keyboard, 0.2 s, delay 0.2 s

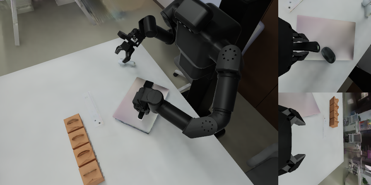R -137 915 951, -63 65 -42, -52 4 85, 100. L 24 993 587, 8 98 19, 92 1 -39, 39. Camera 1100, 0 81 59, 100 0 0

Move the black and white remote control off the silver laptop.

R> d11 f12 w12 i1 e6 l2 x7 L> d38 f2 s35 q7 x39
